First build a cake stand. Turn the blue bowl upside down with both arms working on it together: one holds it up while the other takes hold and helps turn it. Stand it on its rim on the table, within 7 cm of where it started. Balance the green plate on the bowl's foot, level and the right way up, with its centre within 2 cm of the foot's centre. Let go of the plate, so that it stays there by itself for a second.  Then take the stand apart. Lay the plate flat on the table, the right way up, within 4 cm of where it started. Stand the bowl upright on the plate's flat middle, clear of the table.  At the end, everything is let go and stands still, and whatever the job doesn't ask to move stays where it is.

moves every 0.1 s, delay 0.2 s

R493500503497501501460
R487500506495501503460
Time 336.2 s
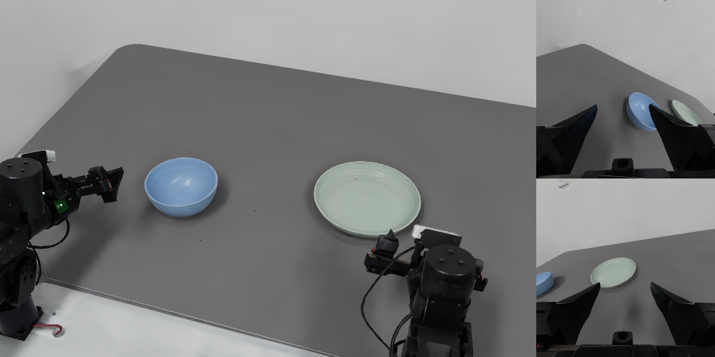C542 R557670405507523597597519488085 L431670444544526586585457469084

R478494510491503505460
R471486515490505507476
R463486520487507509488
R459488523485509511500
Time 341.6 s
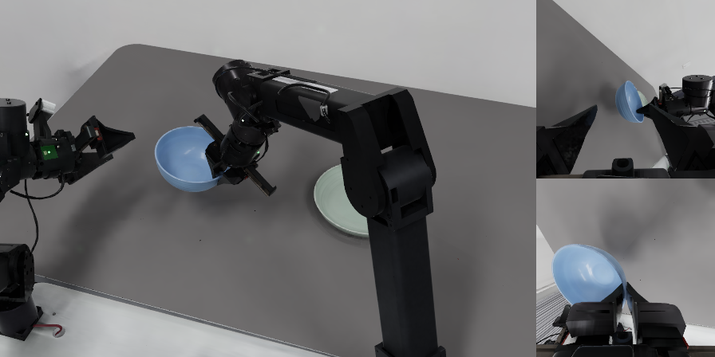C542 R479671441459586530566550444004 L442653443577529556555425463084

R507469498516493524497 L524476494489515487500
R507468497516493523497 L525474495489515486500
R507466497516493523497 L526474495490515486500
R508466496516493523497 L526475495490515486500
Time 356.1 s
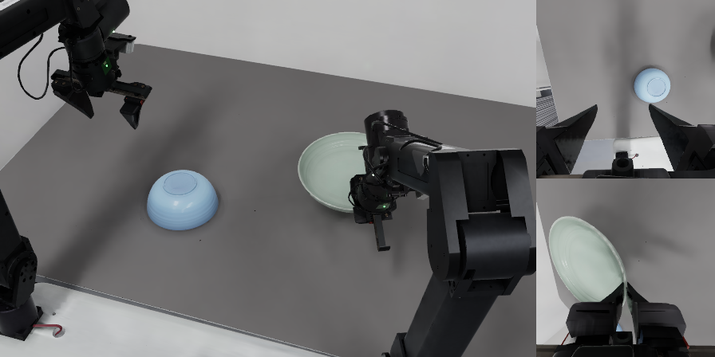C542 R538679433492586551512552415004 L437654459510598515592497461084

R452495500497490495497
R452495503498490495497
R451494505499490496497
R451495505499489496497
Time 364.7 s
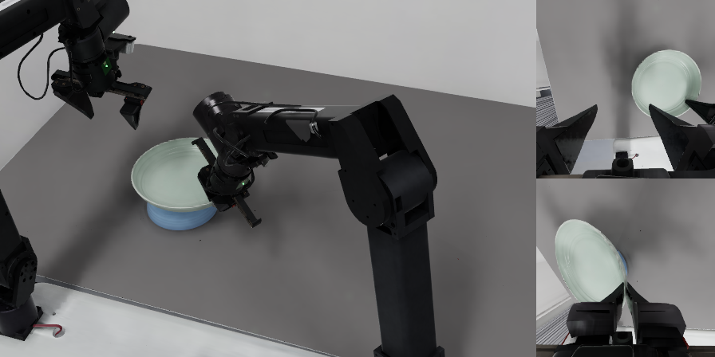C542 R477679436472588538554547431004 L437654459510598515592497461084

R557496499501516499497
R561502498500517499497 L510505498
R560501499501517500497 L519510496
R560502499502517500497 L531516495
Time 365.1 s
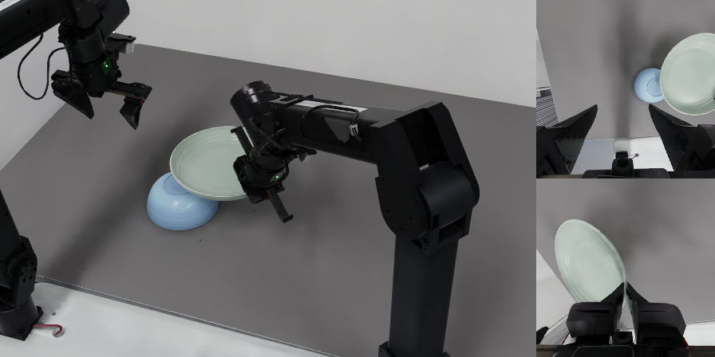C542 R496674435479588542543547423004 L437655459510598515592497461084

R560502500502517500497 L537519495
R560503500502517500497 L543526494
R560504500502516500497 L545530494
R557510499502515500497 L536532496502497500500
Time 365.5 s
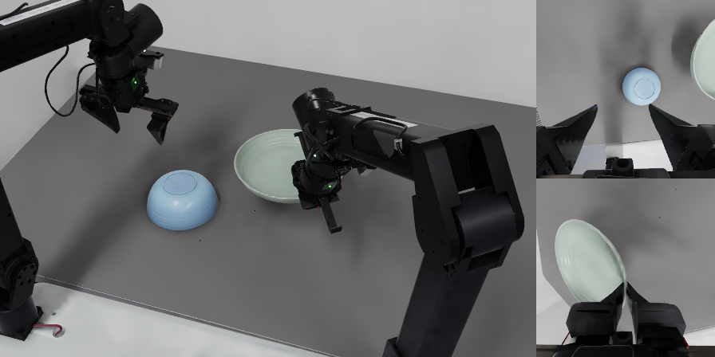C542 R520675433489588546525547415004 L450662456510599513591496459084

R554514500502514500497 L527532498502497500500
R540520500502510501497 L515527501502498500500
R528524502502507501497 L508523502
R513523503502503501497 L502512503
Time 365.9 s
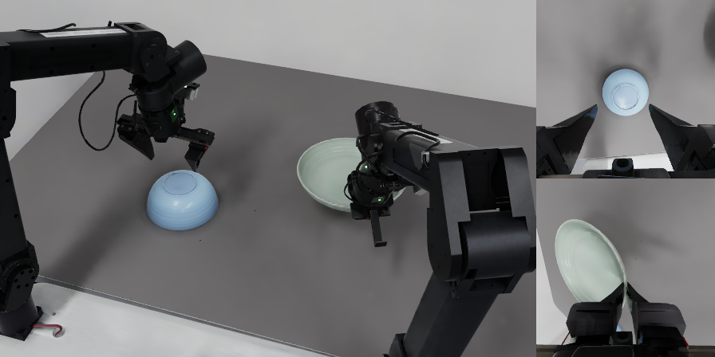C542 R542680430499588547506547412004 L462674453510599513592496460084

R505520504 L501503503
R500510505 L500499502
R500502504
R500499504
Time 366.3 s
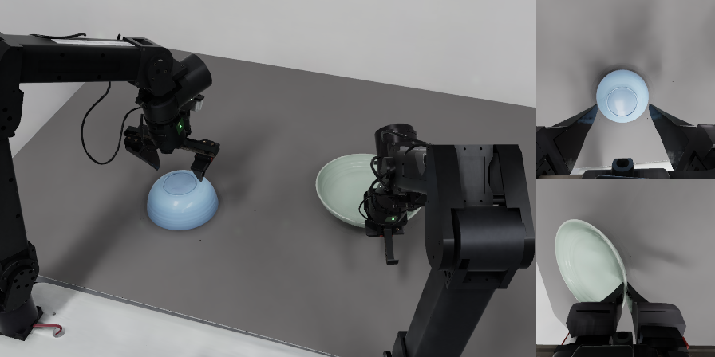C542 R548688430501589546502546411004 L464679453510598514592496460084

R500499503
R500500502
R500500502
R500500502
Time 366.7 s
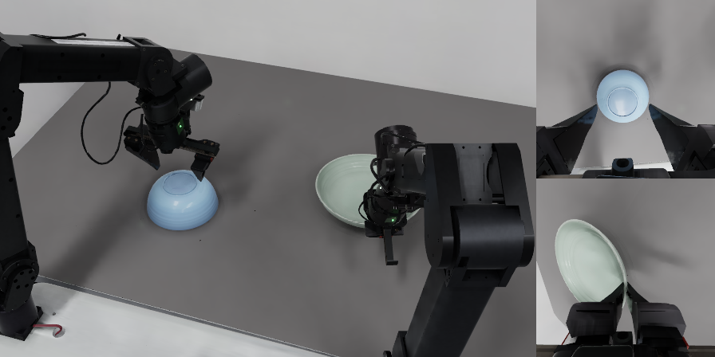C542 R548688430501588547502547412004 L463679453510598514592496460084

R500499502
R500499502
R500499502
R500500502
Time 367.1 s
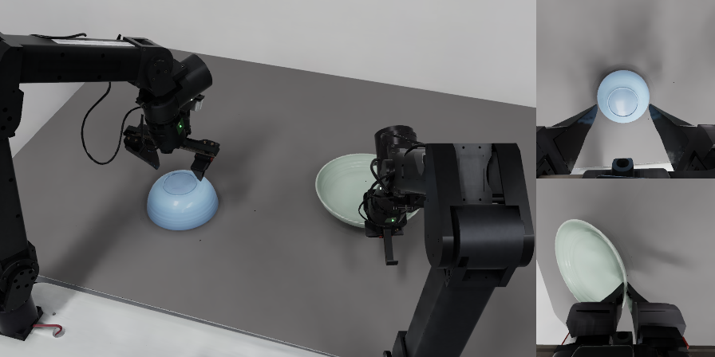C542 R548688430501588547502547412004 L463679453510598515592497461084

hold
hold
hold
hold
hold
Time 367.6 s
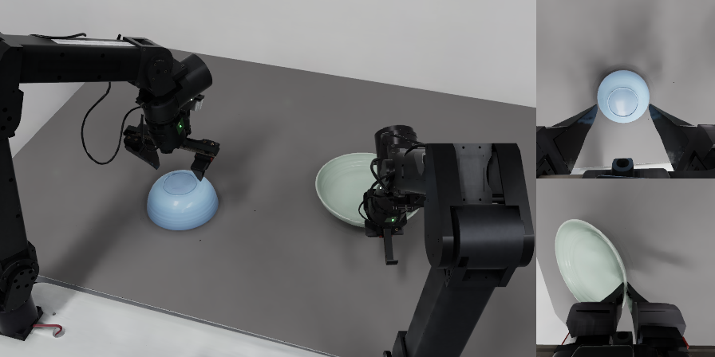C542 R548688430501588548502548412004 L463679453510598515592497461084

hold
hold
R500504499 L500506499
R500507499499500500497 L500513498
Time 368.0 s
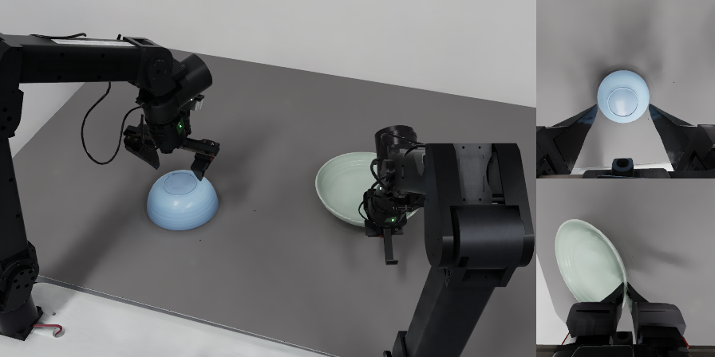C542 R548688431501588548502548412004 L463679453510598515592497461084

R500509499498500500497 L500516498
R500509500498500500497 L500515500
R499508499 L500512501
R499506499498500500497 L500510501
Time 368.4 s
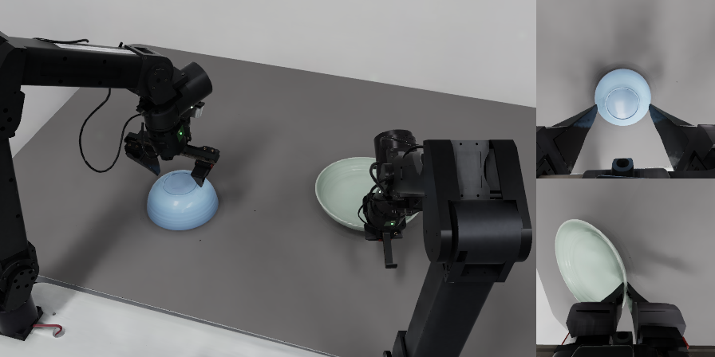C542 R548691430501588547502547412004 L463683452510598515592497461084

R499504500 L500506501500500501465
L499504500500500501465
R499500501500500500525 L499503500499500501479
R500500500500500500525 L498505498498500501488
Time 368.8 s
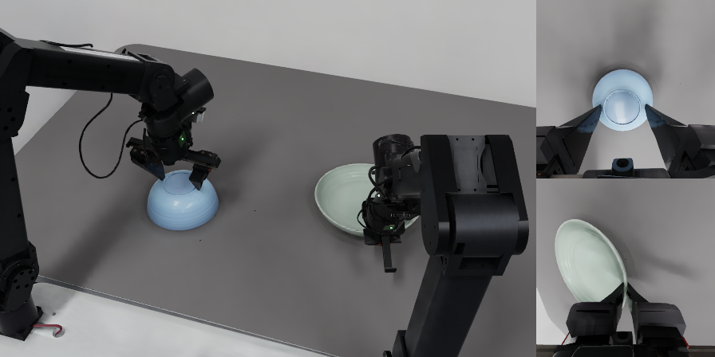C542 R548693430501589545502545411004 L464685453510598516592497461067

R500500500500500500517 L498504497498500501488
R500500499 L498505497498500501488
R500489493 L498496497
R500478487 L498488497
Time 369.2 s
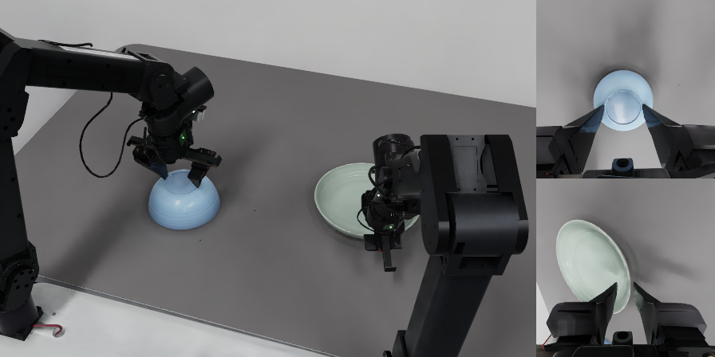C542 R548693430501589546502546411027 L464684454510598517592497461062

R496467484502496503500 L499473497497500497490
R491462484505492506500 L502463496497500493490
R486465488509488508500 L504460494494500487490
R482471492512486510500 L506462490492500483490
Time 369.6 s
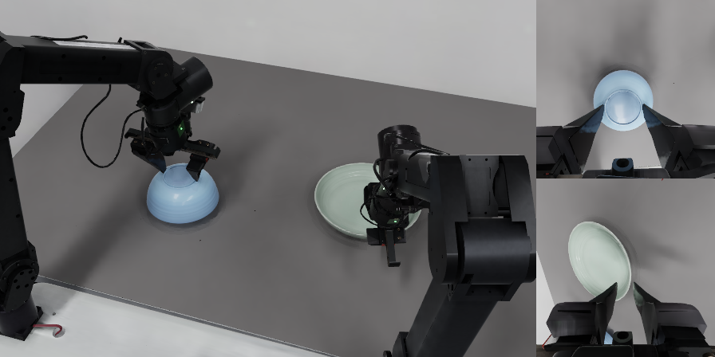C542 R547684427497587549503549413027 L464678453512598515592495461062

R480477494513484511500 L507467489491501480490
R480478497514484511500 L510471489491502478490
R480479500515484511500 L510475490490502477490
R479480500515484511500 L511476490491502477490
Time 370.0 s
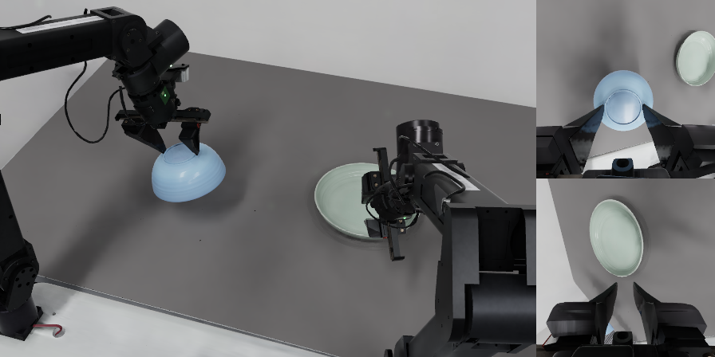C542 R541672425477576561510564424027 L466663451533594508589472464062

R479479501516484511500 L512477490491502477490
R479478501516484511500 L512478489491502476490
R479477501516484511500 L512479490492502475490
R479477500516484511500 L512478491492502475490
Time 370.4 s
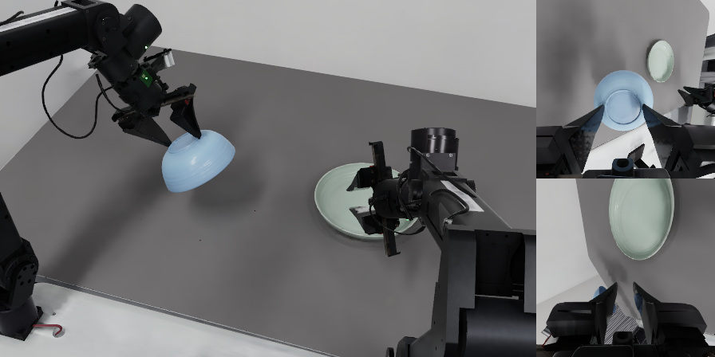C542 R534665425456559568513579440027 L468655448557582497578445470062

R479477500517484512500 L512476492492501475490
R480477500517484512500 L512476491492501475490
R480476499516484512500 L512475491492501475490
R480475499516484512500 L512474492492502475490
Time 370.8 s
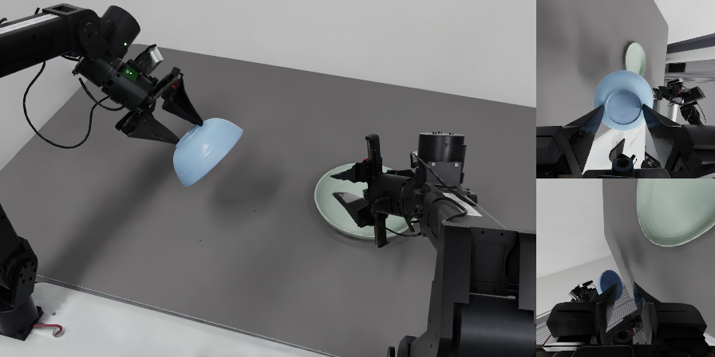C542 R527658425436537567510591460027 L471648446578562490559422478062

R480476499516484512500 L511474492492502475490
R480476498517484511500 L510473492493501474490
R481476497516485511500 L509474492493501476490
R482477497515486510500 L508474494494502477490
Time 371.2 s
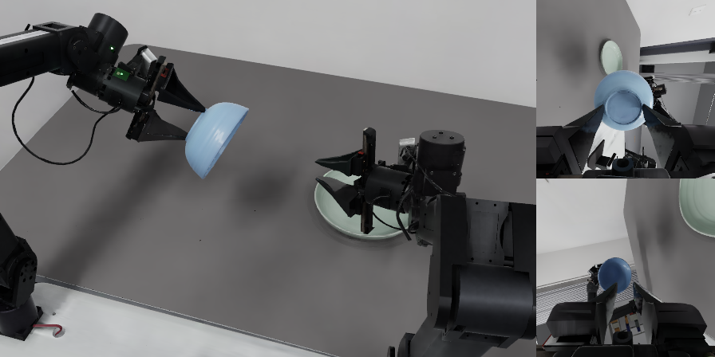C542 R520650426420514559502598480027 L474641443592536485535407488062

R485480497513488508500 L508477494495502481490
R488483496511489507500 L507479494496502484490
R491486496508491506500 L507480494497502486490
R492487497507493504500 L507482494498502487490
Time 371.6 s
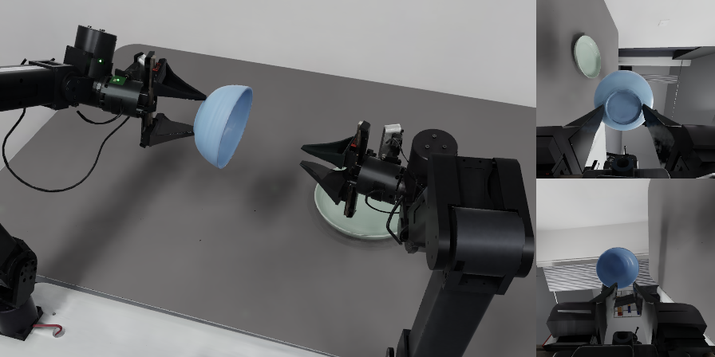C542 R514644426411495546492600497027 L476635441598512485511401497062

R495491498504496502500 L509483493498502487490
R498496498 L511484492498502487490
L517484491498501487490
L522483490498500487490
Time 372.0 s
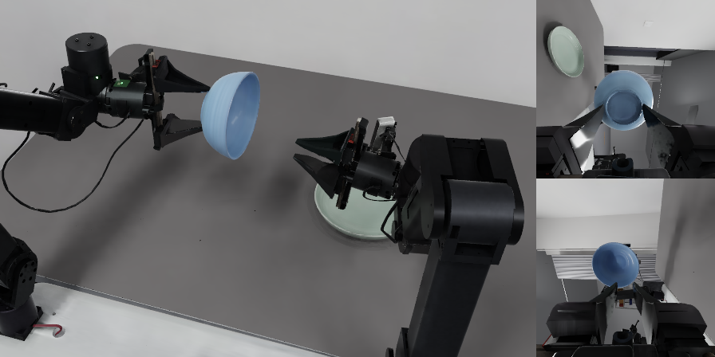C542 R512640425409487539488599504027 L479630439598495483496400503062

L523488491498500491490
L522492493500499495490
L513496497
L504498500
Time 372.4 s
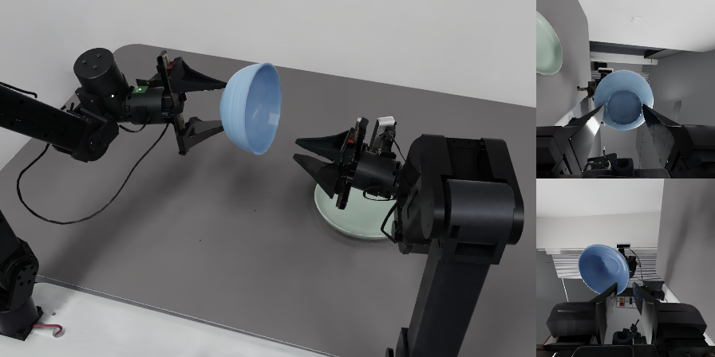C542 R512640425409487539488599503027 L487627435597483483484402507062

L500499502
hold
hold
R490500503
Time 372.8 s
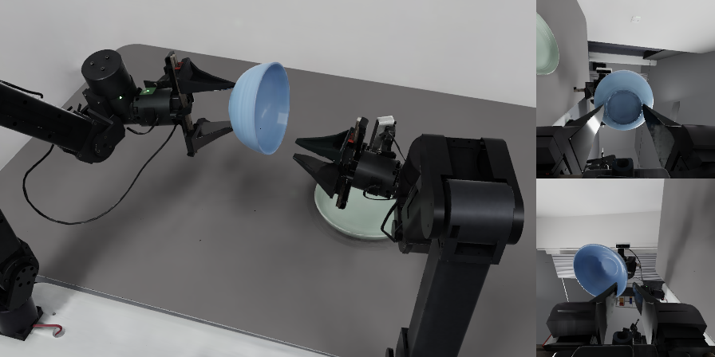C542 R512640425409487538488599503027 L489626435597482483483402507062

R480499505
R476498508500501499500
R476498510
R482498509
R487499508
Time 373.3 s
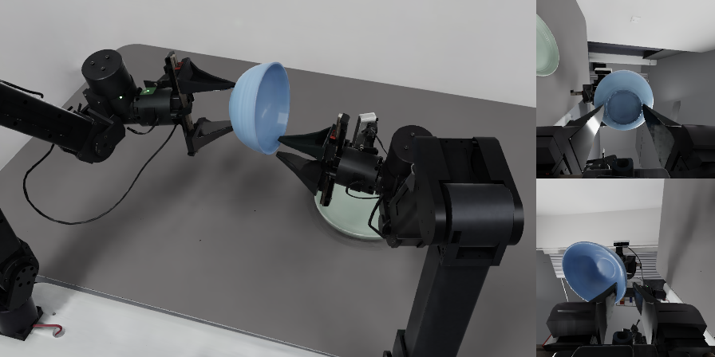C542 R504640427408488537488599502027 L490626435597482483483402506062

R494499505501502499473
R498500503501502499473
R500499501501501500486
hold
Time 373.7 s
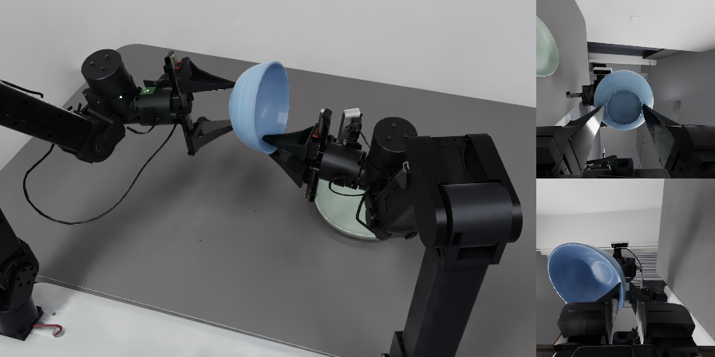C542 R500640429408489538489599502009 L489626435597482483482402506062

hold
hold
hold
hold
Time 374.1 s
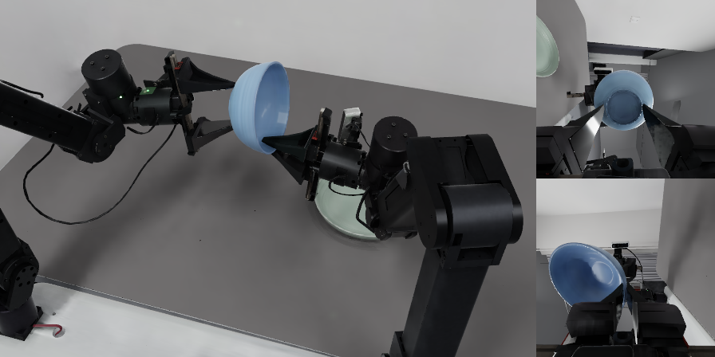C542 R500640429408489538489599502004 L489626435597482483482402505062

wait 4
L500500499499500500523
L500500499499500500523
L500501499499500500516
L501502499
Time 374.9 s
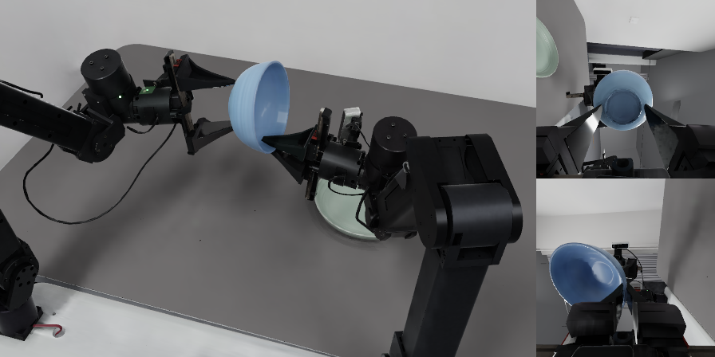C542 R500640429408489539489599503004 L489625435597481484482402505075

L501503499
L500503499
L500503499
L500503499
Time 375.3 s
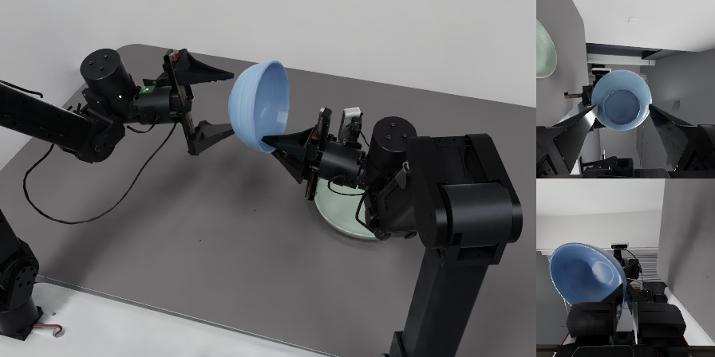C542 R500640429408489539489599503004 L489625435597481484481402505084

L500503499
R509503499499501499496 L494506500500500502500
R516507498497502497496 L489509501501498503500
R520509499494504495496 L483512501503497505500
R519510501492506493496 L480513501504496506500
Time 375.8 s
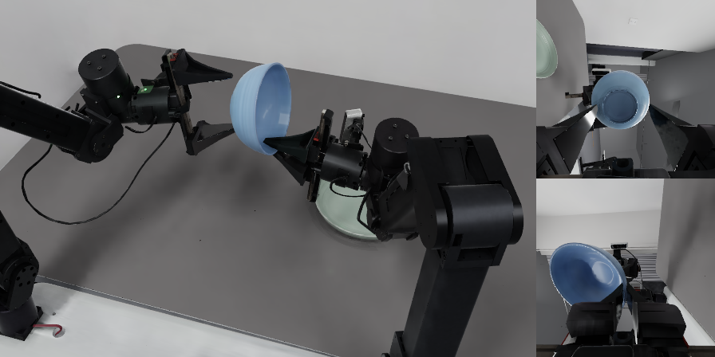C542 R502640429409490539490599502004 L488625435597481485482402505084

R519511502490507491496 L477515501504496506500
R520513503488508490496 L476516501504495507500
R521512506487510489496 L478515500504496506500
R521512506486511488496 L481514500504497506500
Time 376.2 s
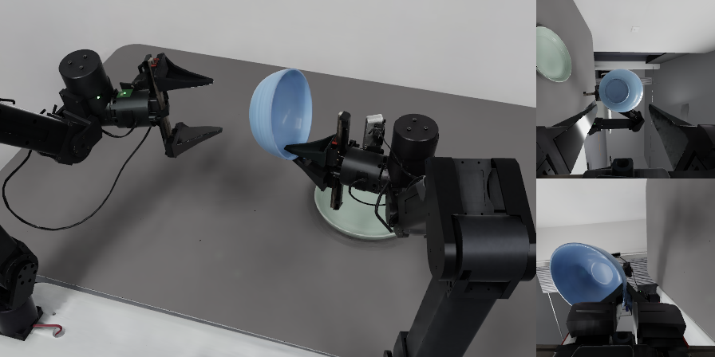C542 R509644429412503547498600492004 L480628436599487491487401498084

R521511506485511487496 L485513500503498505500
R521511506484511486496 L487511499502498504500
R522511506484511486496 L492508499
R522511505484511486496 L497505498
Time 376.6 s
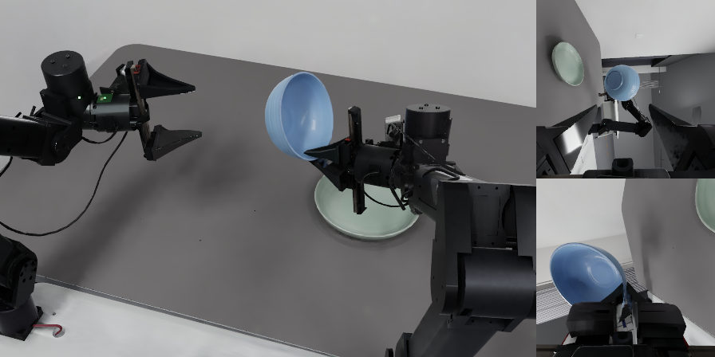C542 R517648431421525556511596473004 L473632437600494497493401492084

R522511505485511486496 L499504498
R522511505485511486496 L499504498
R522510505484511486496 L500503498
R522509505484511487496 L500503498
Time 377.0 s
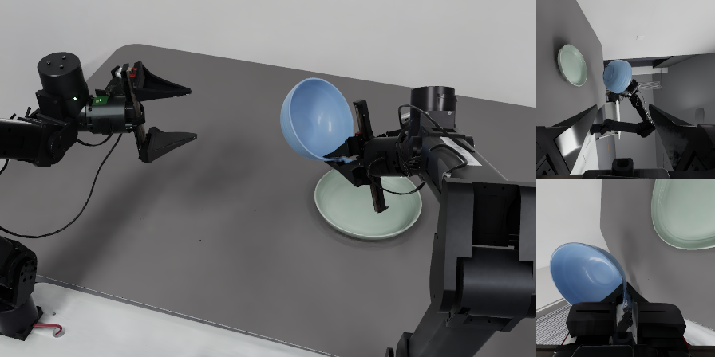C542 R525652433436549559521585452004 L472632437600495498495400492084

R521510504484511487496 L500503498
R521510503485512486496 L500503498
R522510504485512486496 L500503498
R522511504484512487496 L500503498
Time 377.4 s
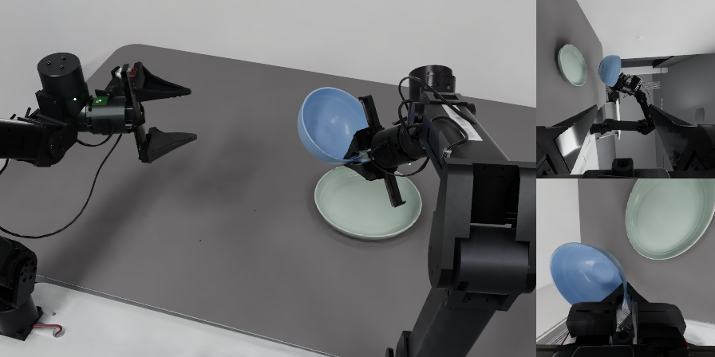C542 R533656436454570554527569433004 L472633437600495498495400492084

R522515504484513487496 L500502498
R522517502484513487496
R523522503484513486496
R523526503485512486497
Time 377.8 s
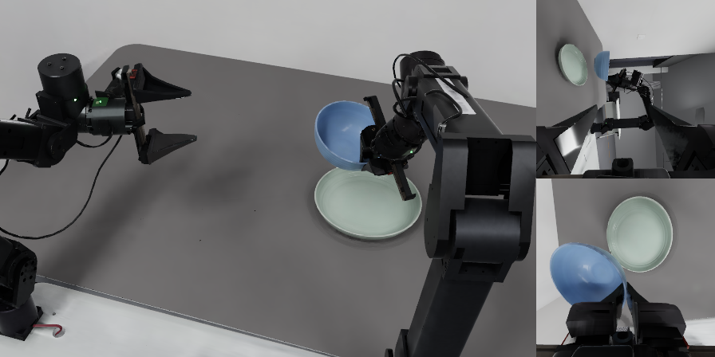C542 R541661438474586544526550417004 L472633437600495497495400492084

R518533501488510489496
R514535501491508492497
R508531501495505495496
R504525500498503497497
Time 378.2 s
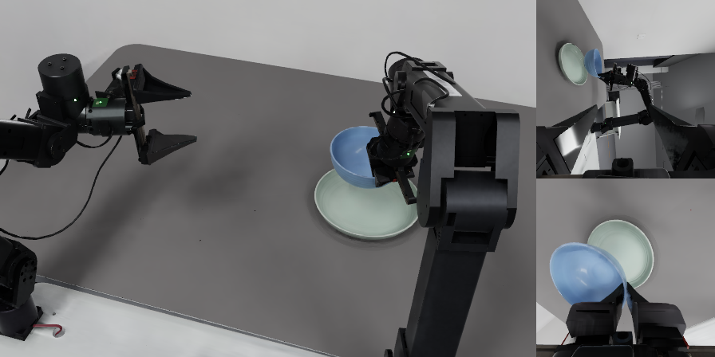C542 R548673439492595530522531407004 L472633437600495497495400492084

R502512501
R502504501
R502501500
R502502499
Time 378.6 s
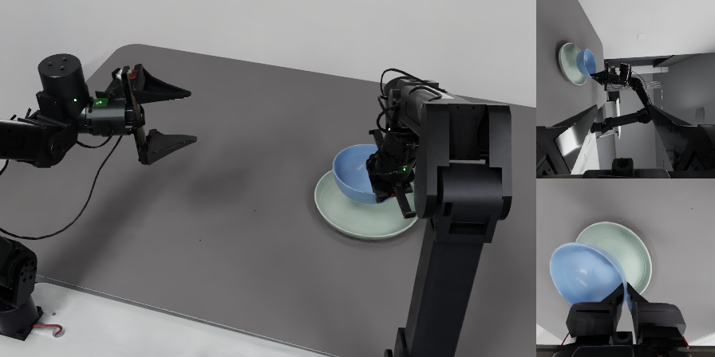C542 R549680439495596527520528406004 L472633437600495497495400492084

R502502499
R502501498
R502501498
R502502498
R502502498
R502501498
R502501499
R502501499
R502501499
R502507498498502499496
R502514497497502500496
R502517496
R502516496
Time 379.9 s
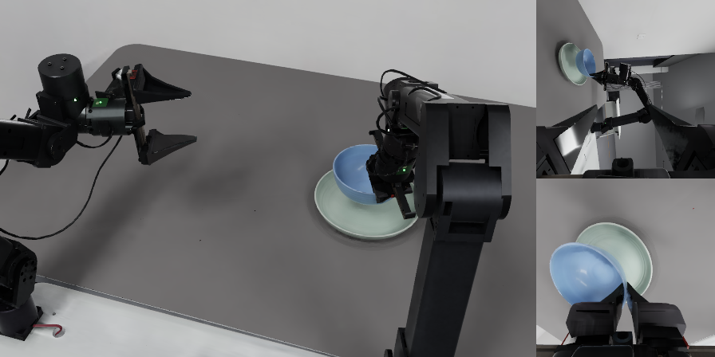C542 R550682439496596527520527406004 L472633437600495497495400492084

R501512498499501501496
R500510499
R500508499
R500506499
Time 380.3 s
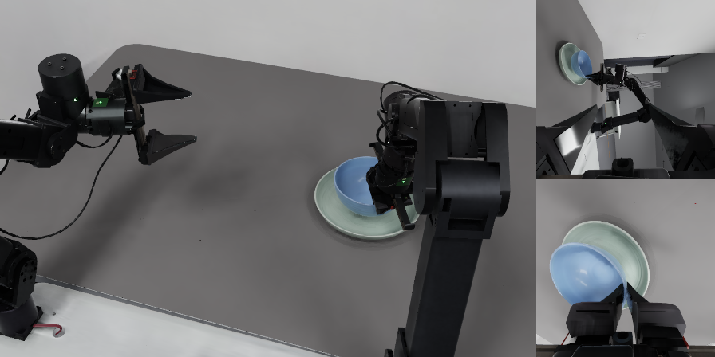C542 R550687438495597525519526405004 L472633437600495497495400492084

R500504499499500500525
R500502499498500500525
R500502498498500500517
R500501498
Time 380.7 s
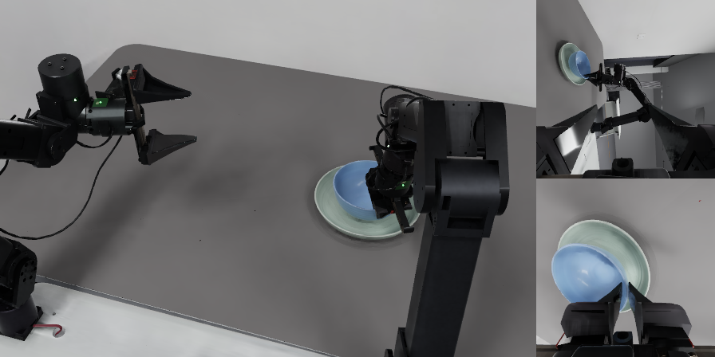C542 R550689438495597525519526405018 L472633437600495497495400492084

hold
hold
hold
hold
hold
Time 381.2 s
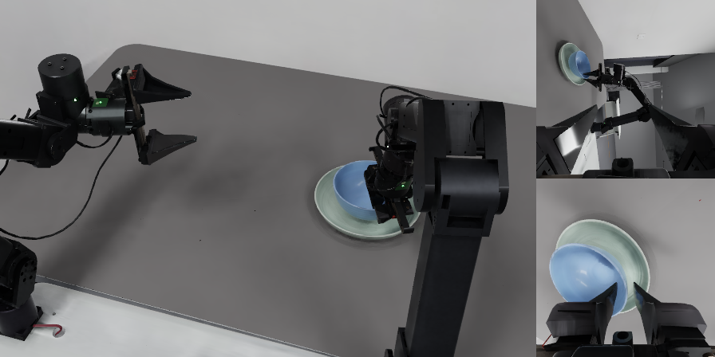C542 R550689438495597525519525405027 L472633437600495497495400492084

R501488496
R502476494
R503463491
R503458489
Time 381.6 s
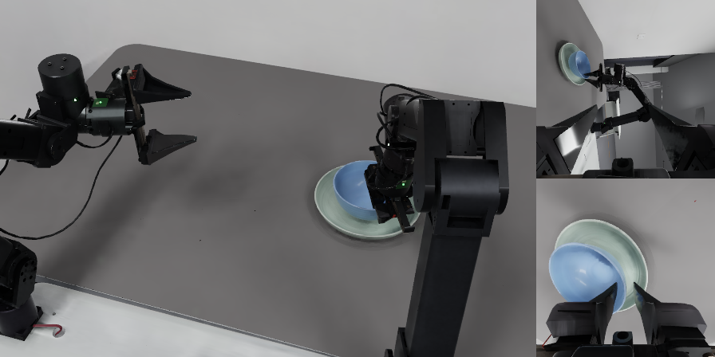C542 R550687437495597524519524405027 L472633437600495497495400492084

R503463489
R503471490
R502485493
R500494496
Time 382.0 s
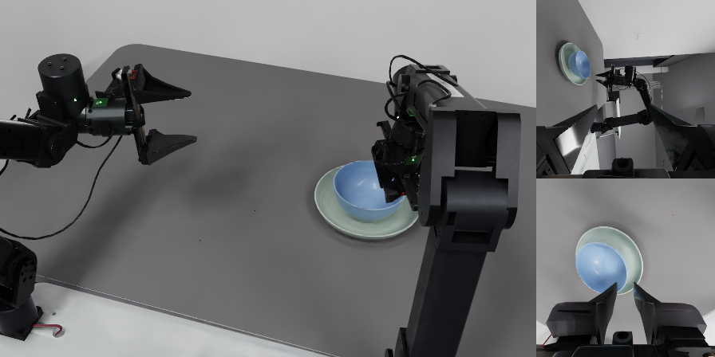C542 R551672435495597525519525405027 L472633437600495497495400492084

R500499498
hold
hold
hold
